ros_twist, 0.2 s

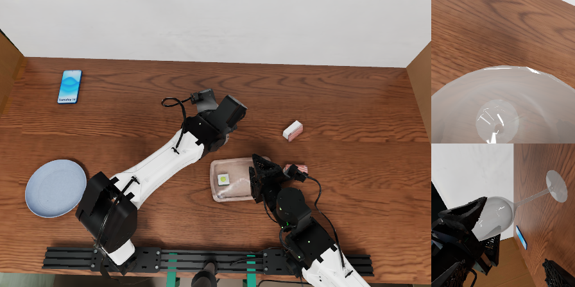R 247 -110 215, 87 42 -27, -31 3 -95, 53. L 395 8 200, 67 3 -74, 25 -95 18, 73. Camera 1 0 919, 40 0 -92, 2 -100 1

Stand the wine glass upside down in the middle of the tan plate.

right_twist: {linear: {x: 0.000, y: 0.000, z: 0.000}, angular: {x: 0.00, y: 0.00, z: 0.00}}
right_gripper: {position: 0.054}
left_twist: {linear: {x: -0.046, y: 0.006, z: 0.005}, angular: {x: -0.71, y: -0.02, z: 0.13}}
left_gripper: {position: 0.061}
